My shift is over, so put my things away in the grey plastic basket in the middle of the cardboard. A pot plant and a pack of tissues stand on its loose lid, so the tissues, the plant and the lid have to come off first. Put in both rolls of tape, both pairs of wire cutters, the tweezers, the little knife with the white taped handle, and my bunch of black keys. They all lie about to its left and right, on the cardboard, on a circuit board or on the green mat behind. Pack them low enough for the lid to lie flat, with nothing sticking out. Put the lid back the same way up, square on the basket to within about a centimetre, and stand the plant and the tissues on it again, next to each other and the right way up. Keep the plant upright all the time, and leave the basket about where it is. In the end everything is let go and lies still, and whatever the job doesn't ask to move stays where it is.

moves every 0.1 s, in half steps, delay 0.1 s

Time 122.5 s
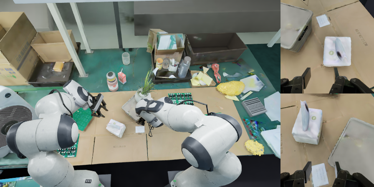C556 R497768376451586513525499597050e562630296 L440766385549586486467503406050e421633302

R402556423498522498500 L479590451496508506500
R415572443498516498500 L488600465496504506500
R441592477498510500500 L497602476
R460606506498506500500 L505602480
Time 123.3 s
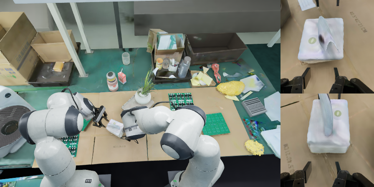C556 R479791359454587518537500593050e543640308 L439792378546587482463500407050e421640315

R485528521 L500524498e481512517
R485516517 L498520498
R487504515 L492514496
R491498516 L490508495
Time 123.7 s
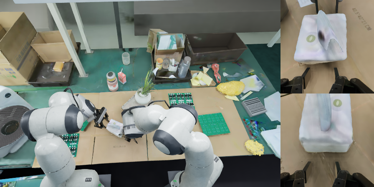C556 R478798360455588517537500593050e538645312 L440796378546587482464501407050e419642318

R493494516 L492504496
R495492516 L494500496
R497494512 L494500496
R498494508 L494500496
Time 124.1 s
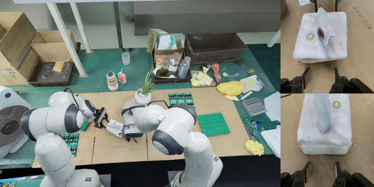C556 R477798362454587518537500593050e538646313 L440796378546587482464500407050e419643319

R498496502 L494500494
R498496498 L494500494
R498496498 L494500494
R498496498 L494500494
L494500494
L494500494
